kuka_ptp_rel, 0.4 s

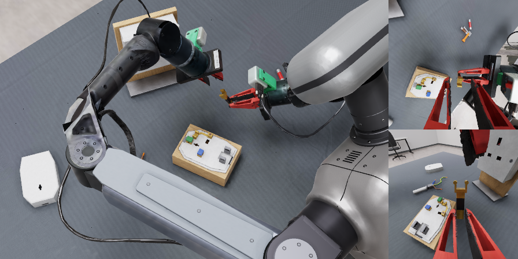R joints 3 139 -35 -100 -64 71, 364 -28 159, 67 64 -37, 68 -73 -4, 11. L joints -43 160 -82 -20 64 -31, 411 -6 225, -20 -49 -85, -61 -62 50, 29. Camera -28 461 1132, 36 -33 -87, -68 -73 0

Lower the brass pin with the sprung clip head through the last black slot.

R: PTP_REL {A1 -0.09, A2 -0.01, A3 0.05, A4 -0.06, A5 -0.02, A6 -0.02}
R: GRIP(0.0)
L: GRIP(29.6)
